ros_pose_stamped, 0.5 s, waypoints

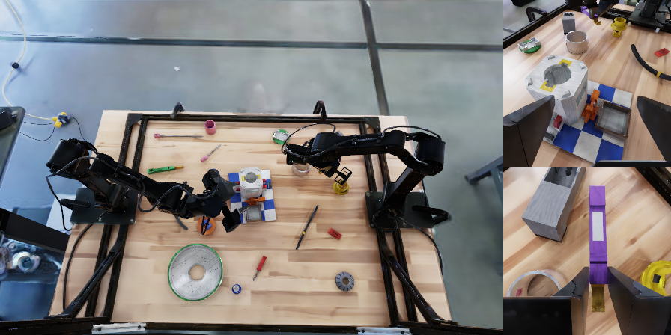R 138 -251 80, 33 -29 -90, -64 -77 2, 16. L 2 41 133, 40 -74 -54, -88 -47 -1, 79. Camera -314 6 1024, 42 0 -91, 1 -100 1
right_pose: {position: {x: 0.1382, y: -0.2506, z: 0.0798}, orientation: {x: 0.917, y: -0.328, z: 0.208, w: 0.084}}
right_gripper: {position: 0.0156}
left_pose: {position: {x: 0.0020, y: 0.0413, z: 0.1329}, orientation: {x: 0.750, y: -0.454, z: 0.414, w: 0.246}}
left_gripper: {position: 0.0791}

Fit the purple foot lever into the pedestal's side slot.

right_pose: {position: {x: 0.1317, y: -0.2306, z: 0.0903}, orientation: {x: 0.946, y: -0.246, z: 0.204, w: 0.060}}
right_gripper: {position: 0.0000}
left_pose: {position: {x: 0.0319, y: 0.0581, z: 0.1426}, orientation: {x: 0.712, y: -0.512, z: 0.383, w: 0.290}}
left_gripper: {position: 0.0798}
